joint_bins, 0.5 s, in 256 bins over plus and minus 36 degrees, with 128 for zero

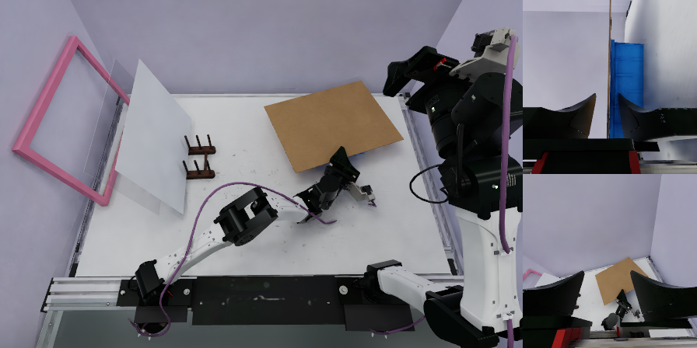R joints 12 63 103 -39 15 18, 291 -278 541, 100 -5 2, -4 -95 -30, 93. L joints -62 161 115 48 -25 91, 419 -259 80, 80 -60 2, 2 -1 -100, 44. Camera -161 11 946, 51 0 -86, -1 -100 0

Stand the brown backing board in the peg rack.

128 128 128 128 128 128 255 128 129 129 129 128 129 121
